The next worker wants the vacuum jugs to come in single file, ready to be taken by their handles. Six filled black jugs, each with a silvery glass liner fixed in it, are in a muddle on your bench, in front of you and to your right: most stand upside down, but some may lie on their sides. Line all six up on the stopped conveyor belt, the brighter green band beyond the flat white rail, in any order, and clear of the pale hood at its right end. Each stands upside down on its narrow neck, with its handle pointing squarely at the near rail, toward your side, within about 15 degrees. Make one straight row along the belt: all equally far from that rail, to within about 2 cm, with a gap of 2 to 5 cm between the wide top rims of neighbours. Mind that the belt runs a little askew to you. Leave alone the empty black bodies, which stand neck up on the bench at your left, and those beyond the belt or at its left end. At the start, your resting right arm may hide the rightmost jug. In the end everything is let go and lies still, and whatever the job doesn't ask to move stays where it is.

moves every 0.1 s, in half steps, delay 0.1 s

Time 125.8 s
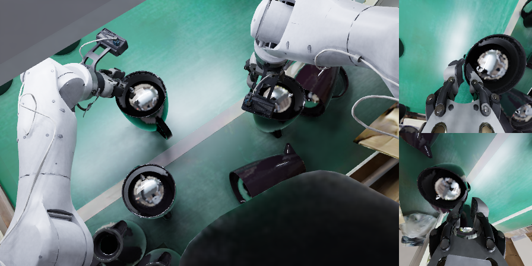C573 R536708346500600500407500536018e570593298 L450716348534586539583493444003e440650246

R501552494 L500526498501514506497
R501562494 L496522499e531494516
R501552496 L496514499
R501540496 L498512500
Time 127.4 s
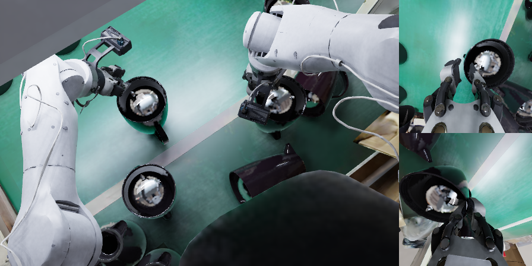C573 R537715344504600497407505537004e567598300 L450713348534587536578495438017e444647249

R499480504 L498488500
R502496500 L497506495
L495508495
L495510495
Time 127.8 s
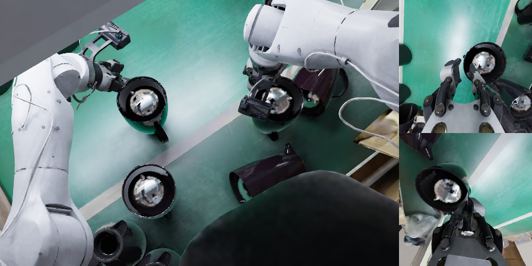C573 R536712345504600498407505537000e568595299 L451708348535586537578496437017e441646248

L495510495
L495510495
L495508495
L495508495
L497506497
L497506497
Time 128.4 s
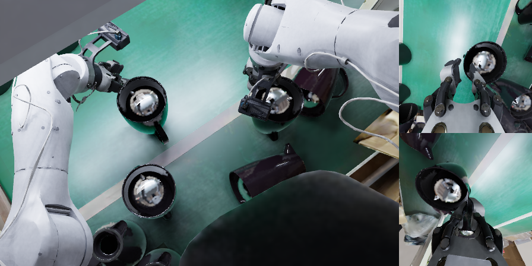C573 R536711345504600498407505537000e568595299 L450709348535586537578495438017e441646247

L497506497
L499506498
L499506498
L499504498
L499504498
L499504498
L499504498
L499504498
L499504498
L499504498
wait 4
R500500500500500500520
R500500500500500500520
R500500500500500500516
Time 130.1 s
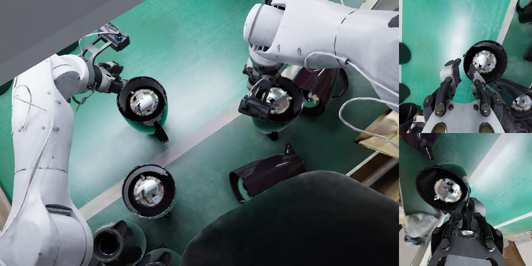C573 R536711345504600498407505537010e568595299 L450709348534587536578495438017e441646247

hold
hold
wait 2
R500512502501510504500
R499526506504520507500
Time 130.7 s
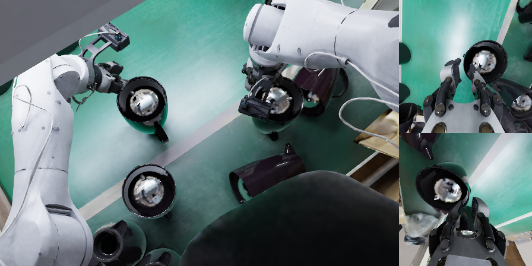C573 R536711345504600498408504539020e568595299 L450709348534587536578495438017e441646247

R501540502502518507500
R503548497499512504500
R501540496500506502500
R500530498
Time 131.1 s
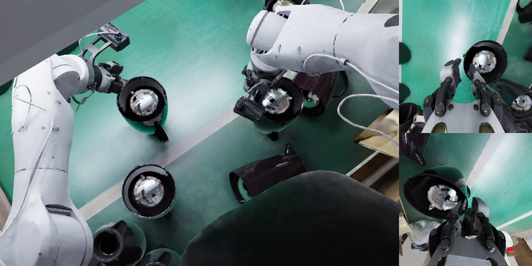C573 R536718346500600500412500548020e568598301 L450709348534587536578495438017e441646247

R500516500500502500480
R500508500500502500480
R500504500500500500491
hold
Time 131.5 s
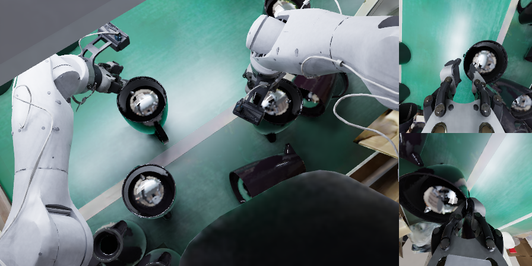C573 R537721346500600500413500549003e568600302 L450709348534587536578495438017e441646247

hold
hold
R499490498497500497498
R499476498494500492498
R498454501496500493498
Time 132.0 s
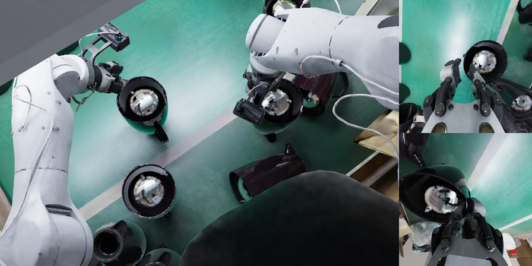C573 R537720345502600498413503549003e567599302 L450709348534587536578495438017e441646247

R494438507e488462472
R494454507e491470479
R499480506
R502496500
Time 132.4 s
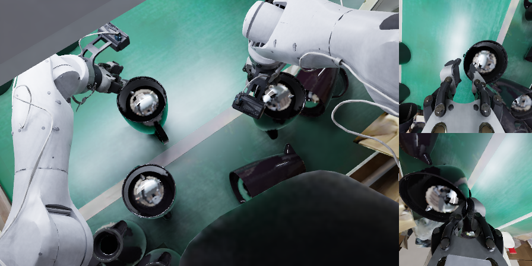C573 R536712345504600497413505548003e566596299 L450709348534587536578495438017e441646247

hold
R500496502
R499496504
R499496504
R500496502
R500496502
R500496502
R500496502
R500496502
R500496502
R498494510502512500498 L510494492503504503500
R496492517502522500498 L520488484506506508500
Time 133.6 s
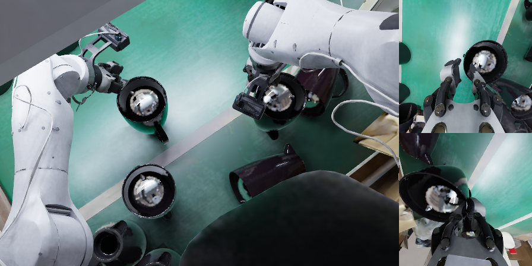C573 R536712345504600497414505550003e565596299 L450709347534587537578496438017e439647246

R497494522502530500498 L534484469510512511500
R499498520502534499498e474508496 L545484459513516513500
R501500521500536498498e468510496 L550488455513518513500
R505500524500538498498 L553490451514518512500
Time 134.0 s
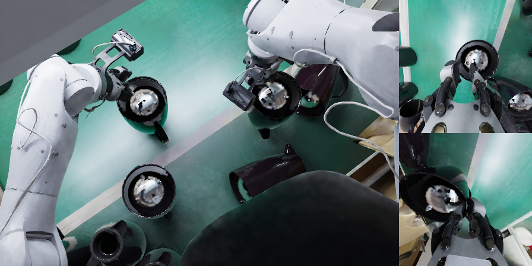C573 R535711349502600497427504568003e563597299 L457706342530586541573507432017e429651238

R506500524500538498498 L555494452516516512500
R507500522500538498498 L555498450516516512500
R505500522500538498498 L558502448514516510500
R507500522500538498498 L555504452514516510500
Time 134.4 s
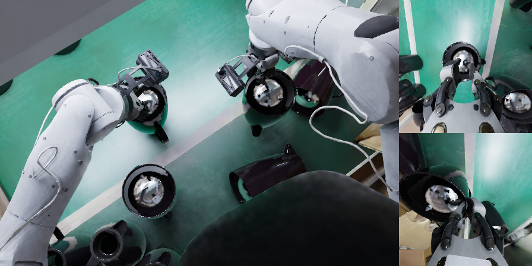C573 R536711353501600496449504586003e559599299 L467705332526584547564521426017e422654229

R509500521500538498498 L555508452515514508500
R511500521500538498498 L557510450513514507500e493530469
R512500519500538498498 L555514450513514507500e495532470
R512500519501538496498 L557514452515514506500
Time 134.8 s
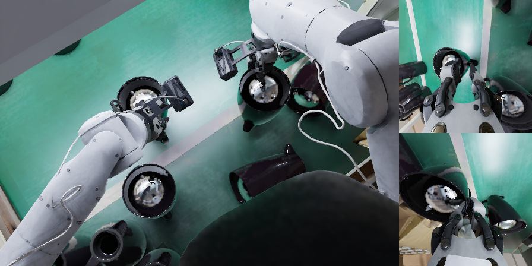C573 R537711357500600495476505597003e555602299 L478706323525581553555533423017e419658223

R514500518501536496498e512510511 L555518452515514506500
R512500517500536498498e525508516 L555522450513514505500
R507500514499540504498 L555522452514514503500
R508500516500540502498 L553524451514514503500
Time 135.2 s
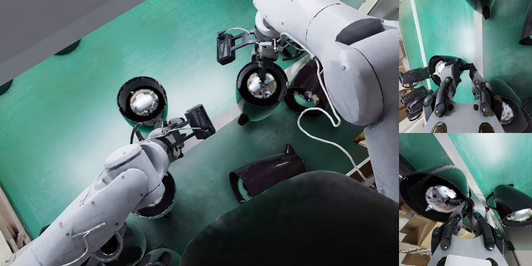C573 R539711360500600495504504600003e556604300 L488709314527575560546544423017e418663217

R514500518500538500498e529508515 L553528451514514503500
R514500518500538500498e539506518 L553530451516514504500
R505500512499540504498 L551534453516514504500e507532471
R505500514500538502498 L551536453514516503500e509534471
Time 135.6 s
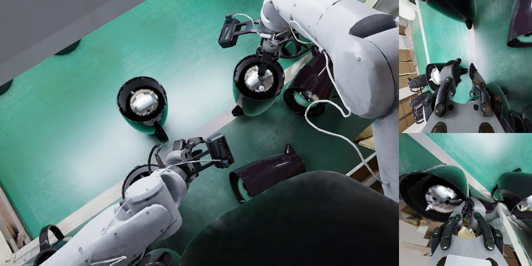C573 R542711363499600496532504595003e560606303 L498714305530569566537555426017e419667213

R507500512500538500498 L548536456512514501500
R507500512500540500498e526508511 L542534461512512501500
R505500512500538502498e528508511 L533532467510510500500
R503500511499538504498 L530530470510510500500
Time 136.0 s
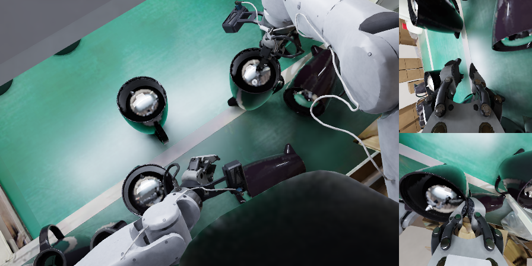C573 R544711366499600497558503582003e563607304 L507720298535562570530563429017e420673208

R505500512500538502498 L524526477508508500500
R505500512500538502498 L522526479506508499500
R503498513500540502498 L516524483506506499500
R501498513500540502498 L514524485506506499500
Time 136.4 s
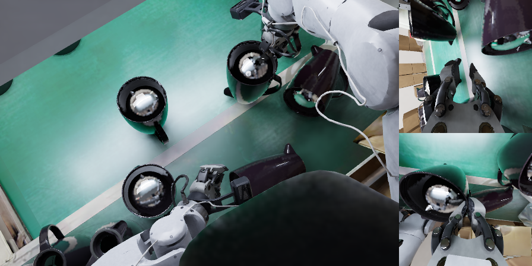C573 R545712368497600497578504562003e566609306 L512725293539557572526568432017e421675205

R499500512500538502498 L512520486506504499500
R499500512500538500498e518510509 L509518490504504501500
R499500512500538500498e518512509 L509516490504504501500
R495500513499538504498 L508514494504504499500
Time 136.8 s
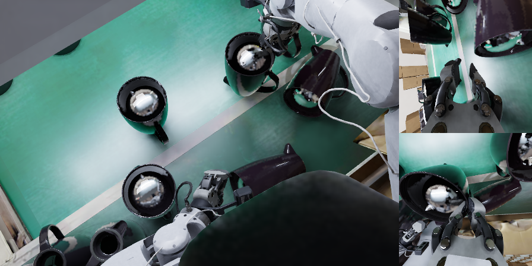C573 R546712370497600498593503537003e568610307 L514728291541554573524571434017e422676204

R494500515500538502498 L508514492
R494498515500538502498 L506512493502502500500
R492500517501538502498 L507508496
R492502517501538502498 L507508496502504500500
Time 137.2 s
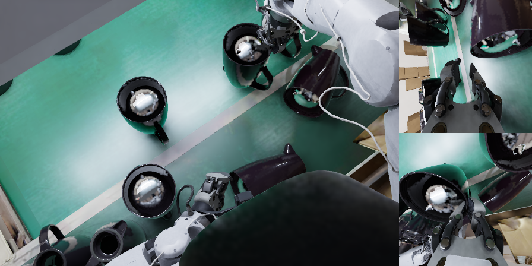C573 R545712373496600499599504509003e569613308 L515730290543552574523573435017e422677203

R489506518500538502498 L504504499
R489510520500536502498
R490508514502522500498
R492508508502514500498e507516506
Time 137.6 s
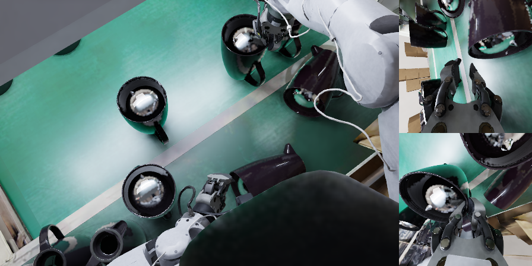C573 R544713376496600500599504483003e569617309 L516731289544552573522573435017e422677203

R492508508500512502498e507518506
R492508508499514504498
R494508509500514502498
R494508509502512500498
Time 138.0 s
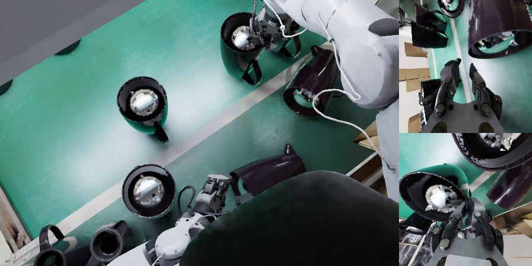C573 R543715378496600500596504474003e569621310 L516731289544552573522573435017e422677203

R493508511502512500498
R492504506500506502498
R493500502
R496498501
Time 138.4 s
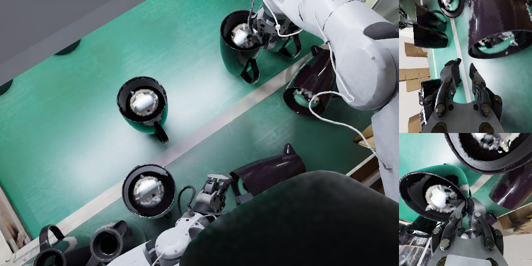C573 R543716379496600501595504468003e568623310 L516731289544552573522573435017e422677203

R496498501
R496498501
R496498501
R496498501
R496498501
R496498501
R496498501
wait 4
R498510501504490501498 L513514507
R494522501506478499498 L527528517
R499524498502484499498 L542528521500498500500
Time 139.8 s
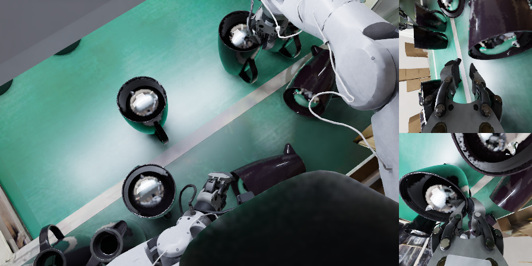C573 R541717379495600503596506473003e568624310 L517732291544552574522573436017e424678205

R501520496 L550520522
R504516499 L545510517
R502512500 L532508514
R502508500500500500516 L515506506500500500482
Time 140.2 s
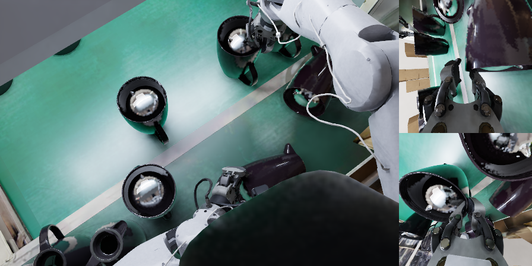C573 R541721379495600503597505478003e568625310 L526736295543551574522573436017e431683210

R502506499500500500516 L504502501500500500482
R503506497500502500513 L499502498500500500492
R503506497 L499502498500500500494
R501506494 L499500498500500500494
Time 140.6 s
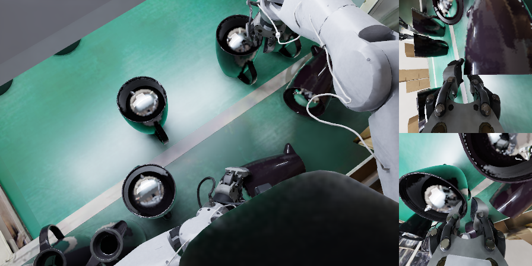C573 R541721380495600504597506478017e568625311 L527736296543551574522574436006e433683211

R501504494 L500500500500500500494
R501504496
R503490497 L499488498495506505494
R503478497 L499476498491512512494
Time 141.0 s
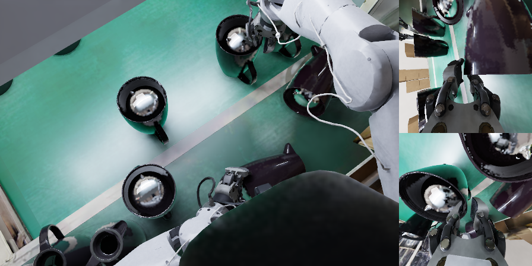C573 R541720380495600504597506478018e568624310 L527736295544553573521573435006e432683211

R504450499 L500450502496508507495
R506430499 L501432506
R506450501 L503452505
R506482501e512490501 L501478502
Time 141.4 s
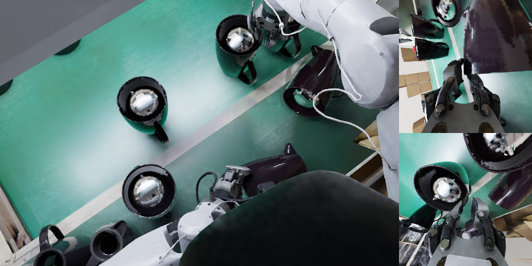C573 R541711379494600504597507477018e569619310 L527729295544557569514572432006e430680214

R507504496 L500494500
R501506494 L502494500
R505508495 L502494500
R505508495 L502494500
